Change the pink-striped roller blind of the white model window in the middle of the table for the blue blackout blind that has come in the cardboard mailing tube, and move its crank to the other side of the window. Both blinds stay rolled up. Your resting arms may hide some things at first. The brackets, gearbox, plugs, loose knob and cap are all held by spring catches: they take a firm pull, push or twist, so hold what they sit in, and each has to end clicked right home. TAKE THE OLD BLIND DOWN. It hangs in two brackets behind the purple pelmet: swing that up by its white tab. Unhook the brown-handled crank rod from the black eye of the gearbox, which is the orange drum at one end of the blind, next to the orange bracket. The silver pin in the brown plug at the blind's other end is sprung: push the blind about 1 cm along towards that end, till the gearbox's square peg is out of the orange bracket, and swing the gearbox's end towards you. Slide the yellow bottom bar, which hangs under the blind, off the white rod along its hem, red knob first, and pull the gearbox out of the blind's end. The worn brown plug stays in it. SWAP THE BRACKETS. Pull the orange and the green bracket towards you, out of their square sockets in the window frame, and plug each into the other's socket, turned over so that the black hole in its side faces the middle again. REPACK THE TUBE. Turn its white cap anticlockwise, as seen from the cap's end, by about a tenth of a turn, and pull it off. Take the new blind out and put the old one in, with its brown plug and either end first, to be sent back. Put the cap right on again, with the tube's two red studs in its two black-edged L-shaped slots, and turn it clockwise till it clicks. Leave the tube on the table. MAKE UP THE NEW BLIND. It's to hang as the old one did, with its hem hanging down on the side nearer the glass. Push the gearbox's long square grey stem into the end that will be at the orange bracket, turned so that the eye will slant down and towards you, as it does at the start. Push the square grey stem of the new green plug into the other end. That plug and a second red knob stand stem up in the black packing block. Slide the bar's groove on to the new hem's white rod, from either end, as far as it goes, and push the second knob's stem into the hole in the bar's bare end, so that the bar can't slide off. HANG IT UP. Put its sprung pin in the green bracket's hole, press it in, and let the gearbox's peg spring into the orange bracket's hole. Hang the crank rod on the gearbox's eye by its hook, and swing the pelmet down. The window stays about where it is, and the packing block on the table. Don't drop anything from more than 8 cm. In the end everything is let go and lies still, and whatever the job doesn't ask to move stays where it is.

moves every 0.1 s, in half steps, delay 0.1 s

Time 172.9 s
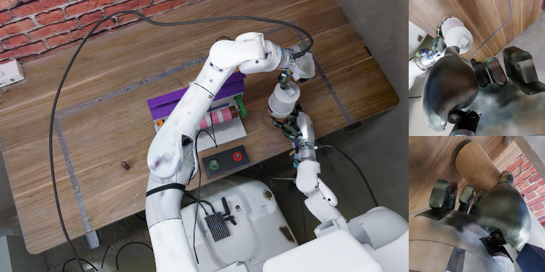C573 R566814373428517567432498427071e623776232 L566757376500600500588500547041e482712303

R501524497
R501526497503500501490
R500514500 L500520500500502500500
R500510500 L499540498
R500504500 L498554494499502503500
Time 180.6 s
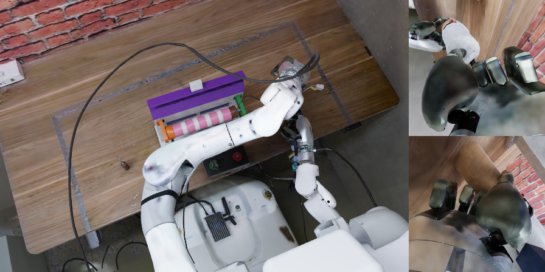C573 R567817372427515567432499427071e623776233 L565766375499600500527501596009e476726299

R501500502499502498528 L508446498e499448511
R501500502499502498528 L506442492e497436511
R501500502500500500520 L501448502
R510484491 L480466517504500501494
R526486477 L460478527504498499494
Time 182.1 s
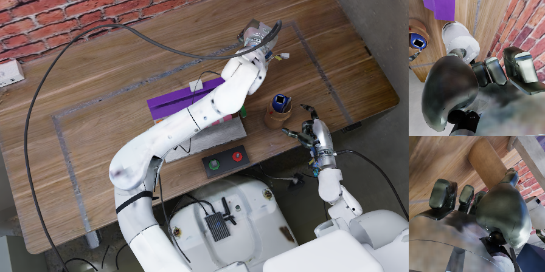C573 R578810364423524559439502421093e636766225 L538745394500599515521485597009e459713296

R497440522500488485489 L452498520507498502494
R495420529503486484500 L436498524507494502494
R497442522503490491500 L461502515
R498442521503492491490 L461500510504498501494
R497438524500490485490 L450498514507496502494
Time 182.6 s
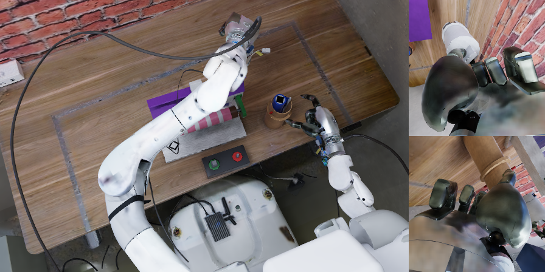C573 R578799368421533551448506415081e642764230 L525743400498598521518479596009e453713293

R495420529503488482500 L432496517509494501494
R497438522505492488500 L459502509
R499448517503490489489 L459502503503496501494
R500454515498488486489 L449498504505496503494
R504440518499486484500 L433496507507494502494
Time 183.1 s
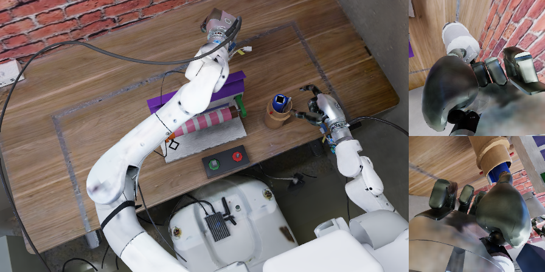C573 R578788372421545543457509410064e649763239 L511741403495596528514473595009e447713289

R500454513501490489500 L454502502
R503466510499492492500 L459504496501498502494
R503478501493488490500 L449502493503498501494
R507472502494484487500 L432500492503494501494
R506474505498490492500 L456504493
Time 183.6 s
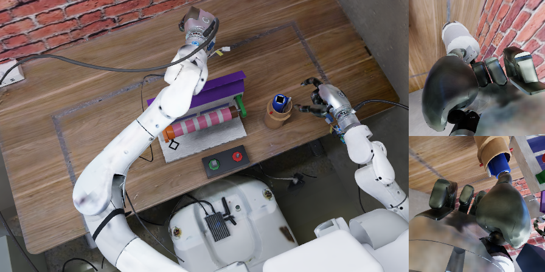C573 R579781373423555531468508406062e655760249 L496739404492594532509469595009e440714282

R506482505497490490500 L460508486499500503494
R504492499493486490500 L449512478499500503494
R509490501492486488500 L432514478
R508490504495492491500 L459512484
R505490503497490490500 L464518478496500499494
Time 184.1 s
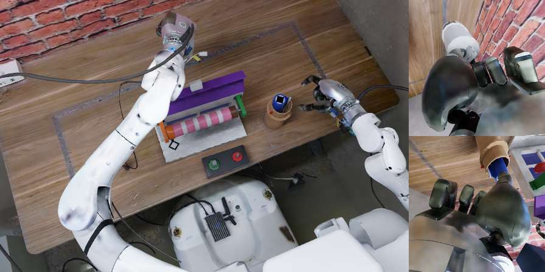C573 R580779373425564519479504402062e660756256 L481740401489594532507469595009e433714275

R503496497494486487500 L458524467494500500494
R506494498493486485500 L442528464494498500494
R503492501495490491500 L465520476
R501492504 L470526472493502498494
R499494503 L467536462491506497494
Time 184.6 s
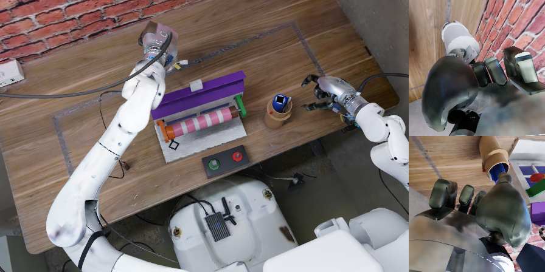C573 R582779372430571508488499401062e664751263 L469743395488595528507472596009e427714266

R498496501 L449542459491504497494
R496496499 L468532472493502498494
R496498499 L472536471491502499494
R497498499 L473544462491504497494
L459552456489504497494
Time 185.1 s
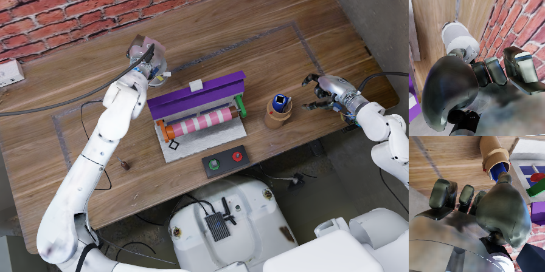C573 R582779373430571508488499401062e664751263 L460751387491597523509478597009e424715258

L473538469491504497494
L478540471492502496494
L476550464491504497494
L469562455486506496494
L478546469491504497494
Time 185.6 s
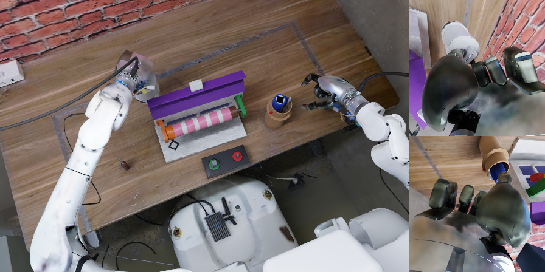C573 R582778373430571508489499401062e664751263 L451760378493599516512485598009e421715250

L478546471492502496494
L480554464491504497494
L471568457488504495494
L484548469492504496494
L484548469492502496494
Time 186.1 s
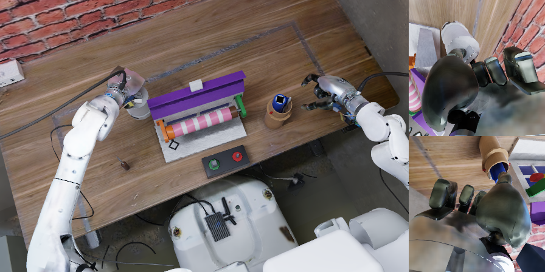C573 R582779373430571508489499401062e664751263 L444771370496599510514491599009e420717245

L483556466492504496494
L474570458489504497494
L484552469491502497494e501520489
L488550470494502495494e502520487
L485556467495504497494
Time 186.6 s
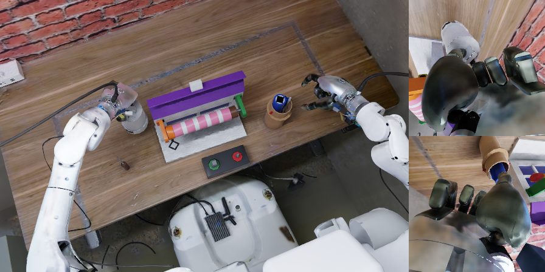C573 R582779373430571508489499401062e664751263 L438782363498600505516496599009e420719241

L479566461493502498494
L486550471494500495494
L491544473495502497494
L495540477
L495538477
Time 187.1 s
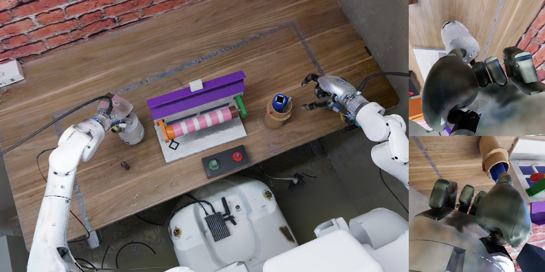C573 R582779373430571508489499401062e664751263 L433793357498600502518498598009e420721238

L497534478
L499528484497500497494
L501524485
L502522487
L502520487
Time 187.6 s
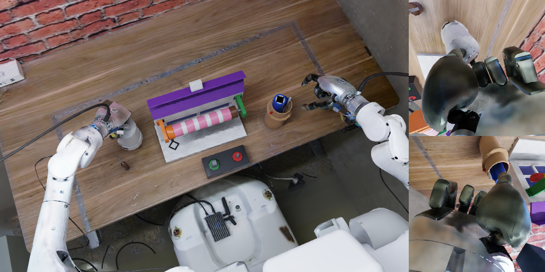C573 R582779373430571508489499401062e664751263 L431798354499600502518499598009e420722236

L502520487
L501520489e504516499
L503518491e503516501
L509512495
L511506496
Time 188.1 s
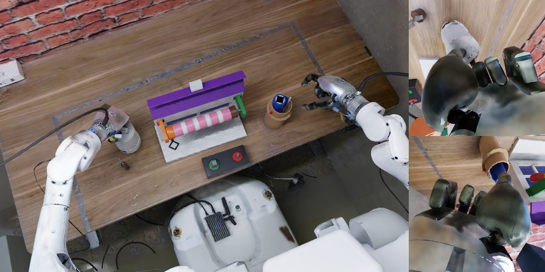C573 R582779373430571508489499401062e664751263 L429801352499600501517499598009e420724234

L510504499
L512506498
L510504499
L506504498
hold
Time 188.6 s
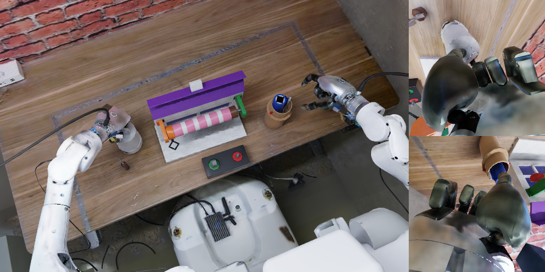C573 R582779373430571508489499401062e664750264 L431802352500600501518499598009e420724235

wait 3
R485508505502488493500 L499508498
R470518512502474487500 L499516496
R461526517501468485500 L498522494502500499494
R462530518500468485500 L498522494504500501494
R461530515499468484500 L496514495503500501534
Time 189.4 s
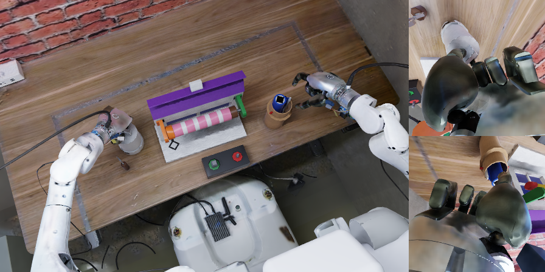C573 R575782375436577497507502400062e665747272 L431805352500600502519498598009e420725234

R465526515499470484500 L496506495500500500534
R473526509499482492500 L497474497500500500520
R482528502 L496442495
R491522497 L494448500
R491518497 L492444507502496499500
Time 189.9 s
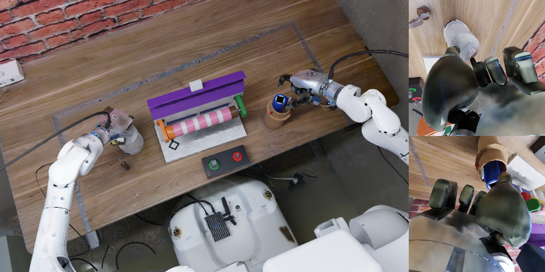C573 R568788376443581487524501403062e665742283 L432800350501600502519498598037e420723232

R489518499 L494436502500492494500
R488520495 L492430507503492495500
R488518495 L494430513501492491500e499496498
R486518496 L503428516500490485500e499500504
R486520496 L505424522501488485500
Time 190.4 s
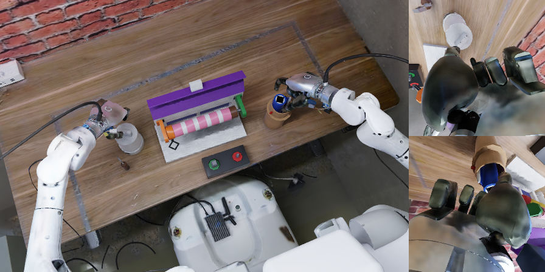C573 R565792376443581487523501403062e664743284 L433783352510599502511497599037e419720231

R491514497 L498452513501494491500
R497506499499500498460 L506452513501496491507
R500500500499500498460 L517442514498494486507
R498500501500500500468 L521426519500494485500
R498500501500500500468 L511448515501498491500
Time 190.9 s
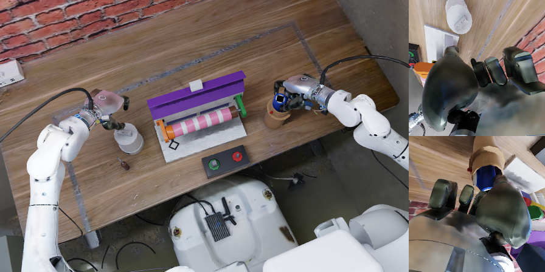C573 R564794375444582487523500403036e664743285 L437772354521598501506498600042e419719233

R500500500500500500468 L516454510501498491505
L530448507498496488505e502504506
L537434511498494488500e501504508
L526456509501496491500
L530464503499494492500
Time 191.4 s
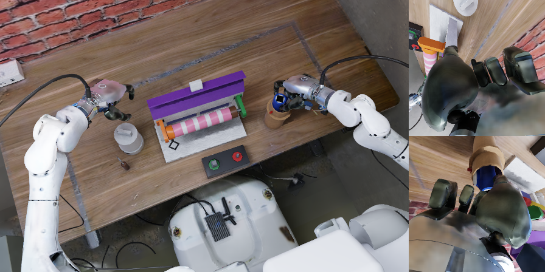C573 R564794375444582487523500403036e664743285 L443759357531595501502498600046e419718235

L544462499496490489500
L554450498497490490500
L531464499499494496500
L534468495500494494507
L546468494498490488507
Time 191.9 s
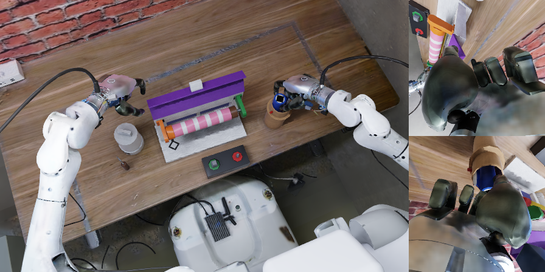C573 R564794375444582487523500403036e664743285 L454751357539592501495501600048e419717235

L561462493500490487500e501510496
L537476497500494494500e502514499
L544482492501496491505
L556480493502490487505
L568478489501490485500
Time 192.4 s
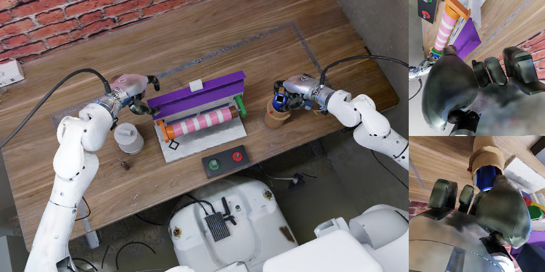C573 R564794375444582487523500403036e664743285 L467744355549587504488503599055e419718234

L539486492501494491500
L539492492503494491500
L554490491504490486500e504524492
L569492484503492484500e506532498
L548492491503496489500
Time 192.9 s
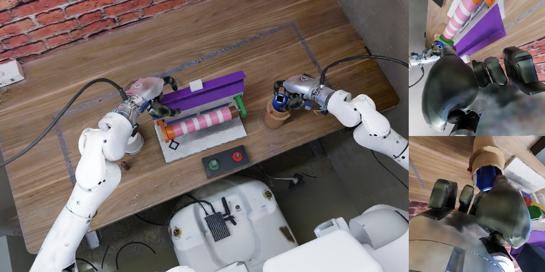C573 R564794375444582487523500403036e664743285 L481741353559581509480503598056e419720232

L546498492505496488500
L558496492508492481500
L573502485508492481500
L543502490503496491500e507534502
L547504489505498488500e511544503
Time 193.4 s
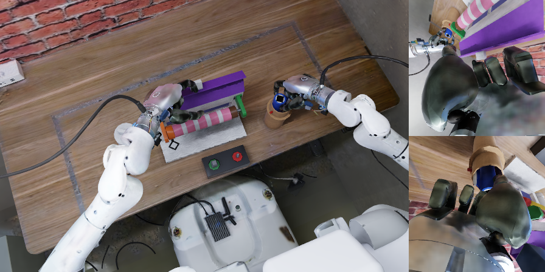C573 R564794375444582487523500403036e664743285 L495740351568571517475501597056e420726231

L560500491510494480500
L576508482510494478500
L575510485508492479500
L575512485508492479500
L573512485508494481500
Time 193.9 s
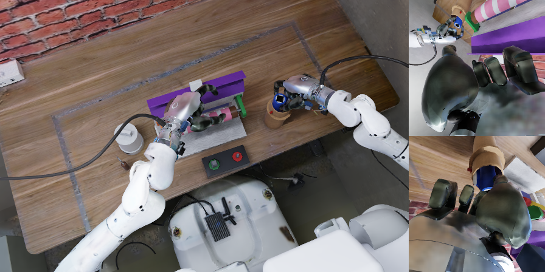C573 R564794375444582487523500403036e664743285 L510740349578557528468498595056e424739232

L551512488504498486500
L543512489503500489500
L536508495505498490500
L537510492503500489500
L529510493501500491500
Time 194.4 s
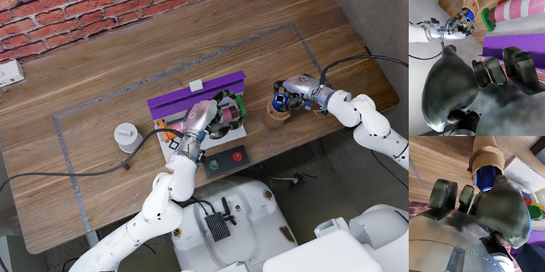C573 R564794375444582487523500403036e664743285 L522742347583546532465497594056e430750234

L523506495502498493500
L520504496503500495500
L518504496503500495500
L514504498
L516504497501500496500
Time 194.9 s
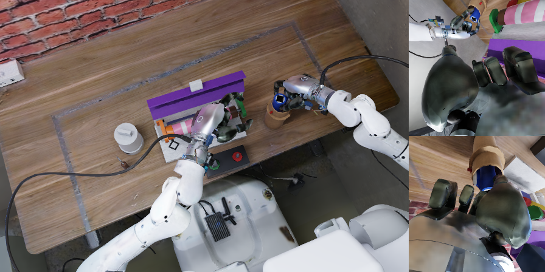C573 R564794375444582487523500403036e664743285 L527743346585541534464496593056e433755234

L514504498503500495500
L510502499
L503504501
hold
L497500503
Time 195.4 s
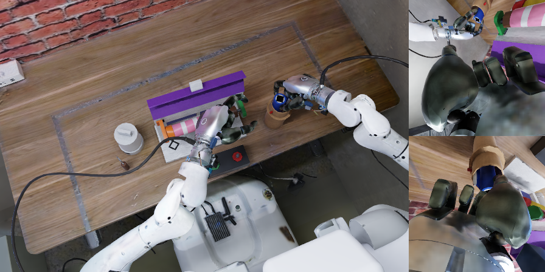C573 R564794375444582487523500403036e664743285 L530744346586538534465496593056e434757234

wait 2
R500488494
R500476487
R499442490
R499416496
R499394504
R500388506
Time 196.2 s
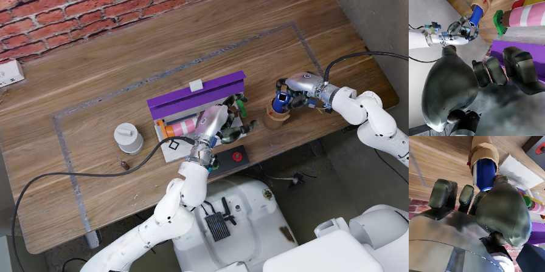C573 R564782372444582485524498403036e664741286 L530744346586538534464496593056e434757234

R499384509
R499384509
R500384506
R500384506
R482398483502496514490
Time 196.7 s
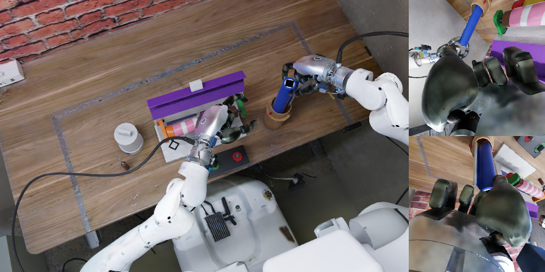C573 R564755372444582485524498403036e664736292 L530744346586538534464496593056e434757234

R464414459499492530490
R460440448495490531490e487552492
R463454451497492524490
R465464457498494520490
R475474468499494515490
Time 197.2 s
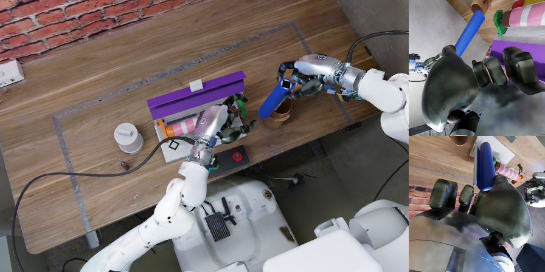C573 R555738360429567478531501405036e661742293 L530744346586538534464496593056e434757234

R471464461497492522490
R457448444496490533490
R472464465498494521490
R493488492500500506490
R501498502
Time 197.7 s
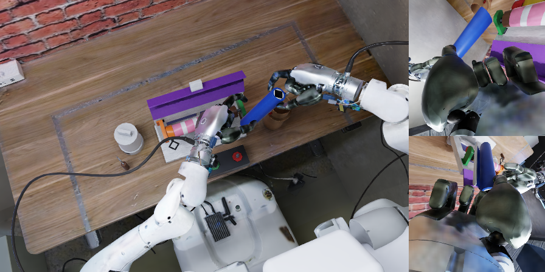C573 R548731352421554472536504407036e659749291 L530744346586538534464496593056e434757234

R499498503
hold
hold
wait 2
L513506506
L527512512500498500500
